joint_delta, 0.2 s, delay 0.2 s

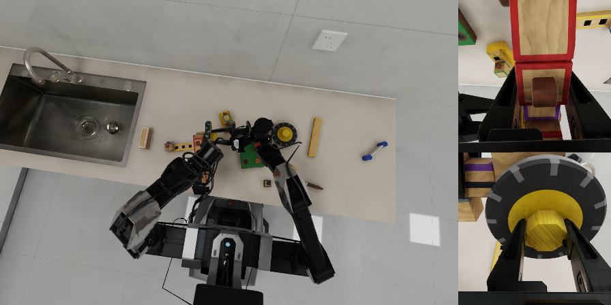R joints 31 157 -116 -37 69 -33, 432 103 209, -16 99 0, 85 14 51, 34. L joints -37 116 -98 56 14 137, 339 141 194, 34 5 -94, -15 99 0, 31. Camera 239 20 950, 18 3 -98, 13 -99 -1

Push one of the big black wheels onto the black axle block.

R500499501499500500516 L501501499503503496469
